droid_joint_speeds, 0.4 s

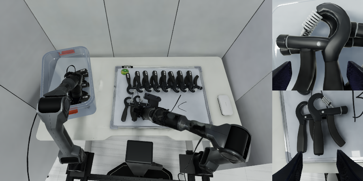R joints 63 89 -57 -21 37 85, 220 -9 157, 40 30 -87, -10 -93 -37, 47. L joints 5 111 -68 17 57 -104, 324 383 53, -11 24 -96, 98 15 -8, 75. Camera -89 6 961, 47 2 -88, 3 -100 -1

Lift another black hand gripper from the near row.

[0.19, 0.67, -0.14, -0.69, -0.13, 0.77, 0.53, 0.00, -0.03, -0.04, -0.01, 0.07, 0.03, 0.24]
